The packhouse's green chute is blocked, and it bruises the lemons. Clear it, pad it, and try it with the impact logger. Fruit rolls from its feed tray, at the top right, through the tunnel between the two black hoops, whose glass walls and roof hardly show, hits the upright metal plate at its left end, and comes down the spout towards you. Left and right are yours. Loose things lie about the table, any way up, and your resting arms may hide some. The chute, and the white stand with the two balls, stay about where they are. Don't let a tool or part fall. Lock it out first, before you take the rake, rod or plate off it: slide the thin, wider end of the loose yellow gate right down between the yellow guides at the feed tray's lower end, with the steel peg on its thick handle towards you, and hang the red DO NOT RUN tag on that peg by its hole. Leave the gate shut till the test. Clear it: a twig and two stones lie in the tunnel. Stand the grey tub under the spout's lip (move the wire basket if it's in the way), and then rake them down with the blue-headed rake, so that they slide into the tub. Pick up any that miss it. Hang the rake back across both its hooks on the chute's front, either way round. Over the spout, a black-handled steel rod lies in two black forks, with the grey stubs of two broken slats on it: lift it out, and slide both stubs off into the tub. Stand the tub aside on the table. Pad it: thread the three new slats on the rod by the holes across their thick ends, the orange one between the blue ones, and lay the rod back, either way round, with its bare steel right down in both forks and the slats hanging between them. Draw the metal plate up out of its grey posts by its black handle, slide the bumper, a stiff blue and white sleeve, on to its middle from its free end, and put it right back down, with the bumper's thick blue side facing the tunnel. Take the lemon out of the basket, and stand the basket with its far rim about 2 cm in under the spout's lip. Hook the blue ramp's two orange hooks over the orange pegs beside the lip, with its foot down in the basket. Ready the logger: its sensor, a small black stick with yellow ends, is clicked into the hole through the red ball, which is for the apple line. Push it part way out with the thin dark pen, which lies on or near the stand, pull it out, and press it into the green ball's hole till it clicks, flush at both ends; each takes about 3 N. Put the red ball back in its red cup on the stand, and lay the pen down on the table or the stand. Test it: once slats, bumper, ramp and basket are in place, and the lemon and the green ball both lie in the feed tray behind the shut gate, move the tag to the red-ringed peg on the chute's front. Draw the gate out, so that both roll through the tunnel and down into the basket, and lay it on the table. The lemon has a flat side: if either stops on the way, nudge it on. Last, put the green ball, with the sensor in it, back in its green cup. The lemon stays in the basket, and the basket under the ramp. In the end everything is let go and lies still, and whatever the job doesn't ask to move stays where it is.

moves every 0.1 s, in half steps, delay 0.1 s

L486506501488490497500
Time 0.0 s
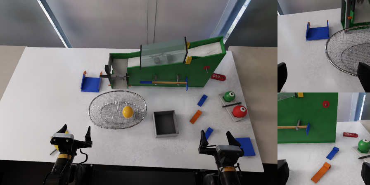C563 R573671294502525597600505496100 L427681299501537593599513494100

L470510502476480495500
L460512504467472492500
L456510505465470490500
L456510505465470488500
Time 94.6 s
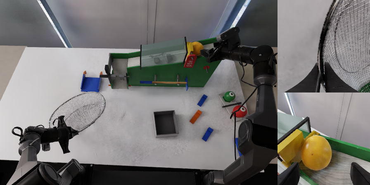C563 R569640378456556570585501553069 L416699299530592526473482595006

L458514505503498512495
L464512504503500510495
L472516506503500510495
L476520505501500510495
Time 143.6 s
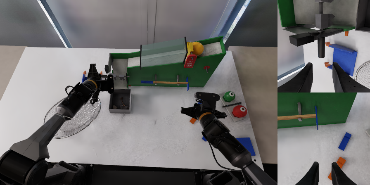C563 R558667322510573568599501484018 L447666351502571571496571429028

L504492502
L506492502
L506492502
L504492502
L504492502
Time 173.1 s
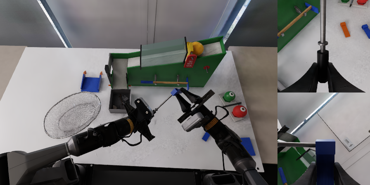C563 R529635320437491577556426537023 L507659303559564549557510419014

R510466505508504508490 L496504500
R506470502506502506490 L496504500
R502478500506500506490 L496506500
R500484498 L496506500
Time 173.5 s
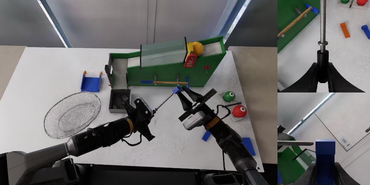C563 R531632321438489578557426535023 L507659303559564549557510419014

R500488496 L496506500
R500492498 L498506500
R498496498 L498506500
L496506500
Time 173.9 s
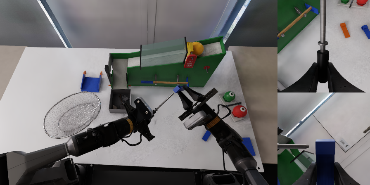C563 R531631321438487578559427534023 L507659303559564549557510419014

L498506500
L498506500
L498504500
R496506498500498498490 L498504500
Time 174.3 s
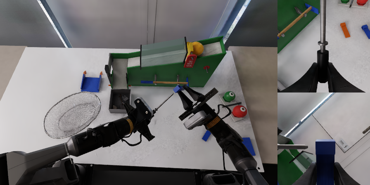C563 R531631321438487578558426534023 L507659303559564549557510419014

R492512500
R494510500
R496512500
R494518498
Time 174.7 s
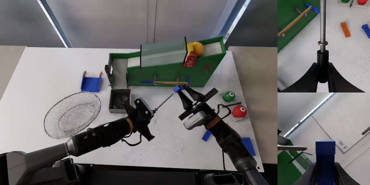C563 R531630321438485577558425532023 L507659303558564549557510419014

R490522497
R490526497
R490528497
R490530497
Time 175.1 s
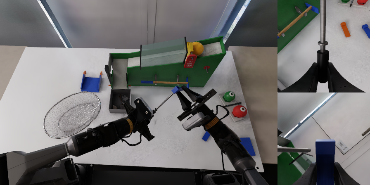C563 R529631320438485577558425532023 L507659303558564549557510419014

R490530497
R492526498
R494522498
R496522498
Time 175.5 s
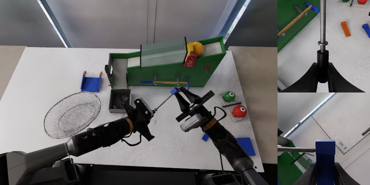C563 R529632320439484577559425531023 L507659303558565549557510419014

R496522498496500496490
R496520498496500496490
R496520498494498496490
R496518498494498496490
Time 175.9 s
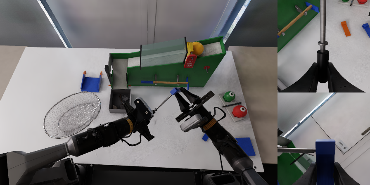C563 R529633320439484578559426531023 L507659303558565549557510419014

R496516500
R498514500
R498512500 L502496500
R498510500 L504494500
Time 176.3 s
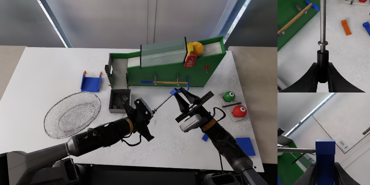C563 R528634320439486578559426533023 L506660303557566549557511419014

R500508500 L504492502
R500506500 L504492502
L504492502
L504492500
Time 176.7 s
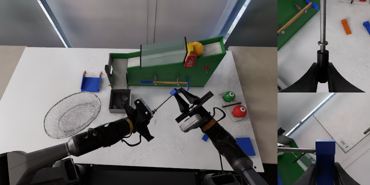C563 R528634320438486578558426533023 L506660303557566549557511419014

R506492502 L504492500
R514482505502502500490 L504492500
R519474509 L504492502
R521464509 L504490500
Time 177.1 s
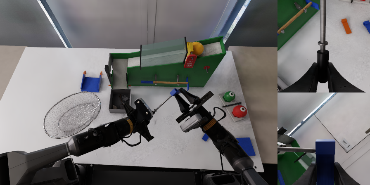C563 R529635320438489577557426535023 L506660303557566549557511419014

R516462507 L502492500
R514464505506502504490
R514466505506504506490 L496504498
R514466505508504506490 L496504498
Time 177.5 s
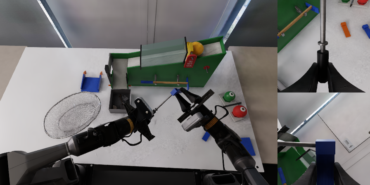C563 R529635320436491576555425537023 L507659304558564549557510419014

R514466505508506506490 L496502498
R514466505508506506490 L496502498
R512470505506504506490 L496504498
R508478504504504506490 L498506498
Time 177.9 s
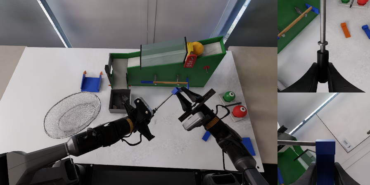C563 R531633321437489577556425535023 L507658304559564550557510419014

R502484500 L498508498
R500490498 L498508500
R496494496 L498508500
R496498496 L498508500
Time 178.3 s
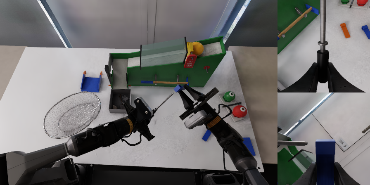C563 R532631321439487578558425533023 L507658304559564550557510419014

R496500498 L498508500
L498508500
L498506500
L498506500
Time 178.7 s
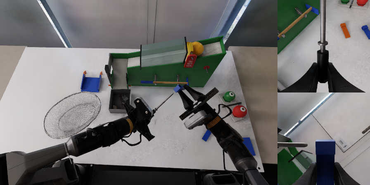C563 R531631321439487578558426533023 L507658304559564550557510419014

L498506500
L498506500
L498504500
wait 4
R498504496
R496508494498498502490
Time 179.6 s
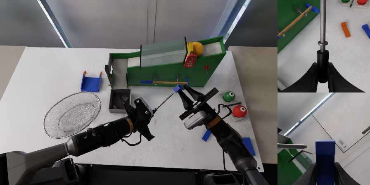C563 R531631321439487578558425533023 L507659304558564549557511419014

R496508494
R498508494
R496516494
R494520494496500500490
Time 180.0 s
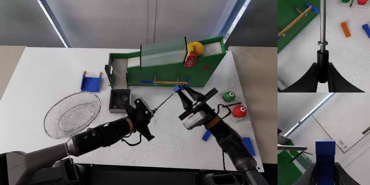C563 R531631321438486578558426533023 L507659303558564549557511419014

R494520494
R492520494
R492522494
R494520496
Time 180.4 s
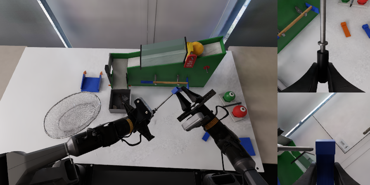C563 R529632320438486577558426534023 L507659303558564549557511419014

R496522496
R494524496
R494522496
R496520496
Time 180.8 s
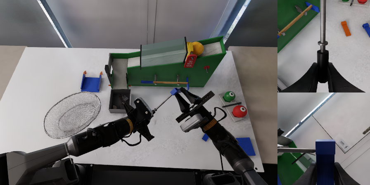C563 R529633319439485578559426533023 L506659303558565549557511419014

R496520498 L504496500
R496520498 L504496500
R496520498 L502496500
R498520498 L502496500
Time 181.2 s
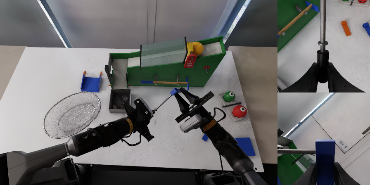C563 R528633319439485578559426532023 L506660303558565549557511419014

R498518498 L502496500
R498514500 L504494500
R498512500 L504494500
R498508500 L504492500
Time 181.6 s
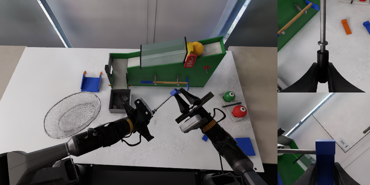C563 R529634319439486578559427533023 L506660303557566549557511419014

R498506498 L504492500
R498504498 L504492502
L504492502
L504492502
L504492502
R506492502 L504492502
R514482505502500500490 L504494502
R518474507 L504494500
R519468511 L502492500
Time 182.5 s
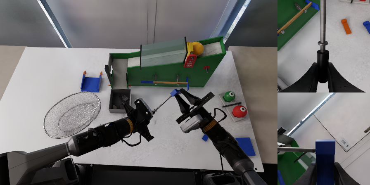C563 R530635319438488578558426535023 L506660303557566549557510419014

R515468509 L500494500
R510470507 L496502500
R510472505504502504490 L494506500
R510472505504504506490 L494506500
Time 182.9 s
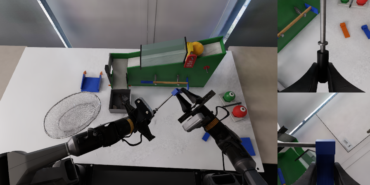C563 R530634320437490577556426536023 L507659303559564549557510419014

R510472505504504506490 L494504500
R510472507506504506490 L494504498
R508474506504504504490 L496506498
R506480504504502504490 L496508500
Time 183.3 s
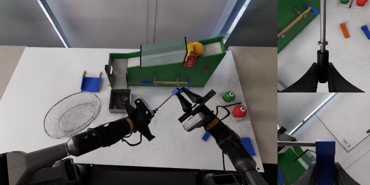C563 R530633320437489577557426535023 L507658303559564549557510419014

R504486502 L496508500
R504490500 L496508500
R502492500 L496508500
R500494498 L498506500
